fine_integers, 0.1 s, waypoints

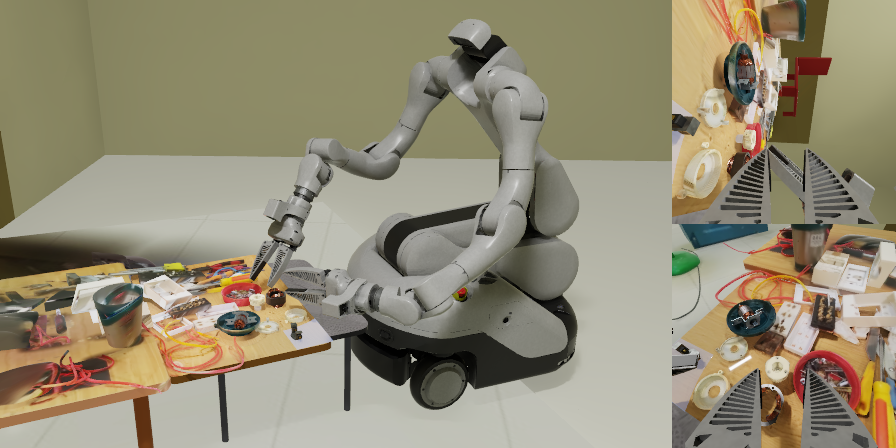R 613 -2 78, 56 32 -77, 48 -88 -1, 58. L 571 119 113, 65 -76 -4, 6 -1 100, 45. Camera 1018 1690 864, -32 -88 -34, -94 34 0
61324,-231,7768,-27094,-6881,-9826,5846,57098,11877,11327,15279,5933,5111,4468

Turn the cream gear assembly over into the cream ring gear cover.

62142,827,7914,-27051,-7149,-9750,5838,57108,11862,11435,15221,5958,5078,4445
